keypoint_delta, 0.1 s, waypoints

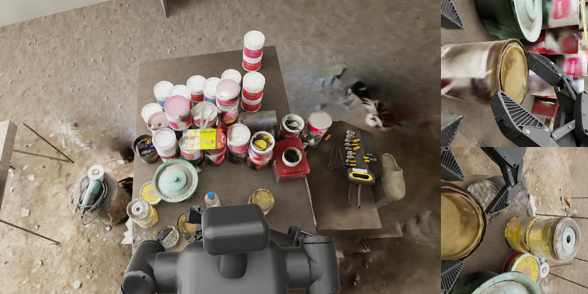R -176 1321 259, -69 72 8, 10 -1 99, 101. L -187 1375 225, 57 32 76, 80 -1 -60, 108. Camera 1443, -2 90 43, 100 2 0

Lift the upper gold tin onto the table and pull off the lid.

R501500500500500516496500484 L513506515498504502497504500
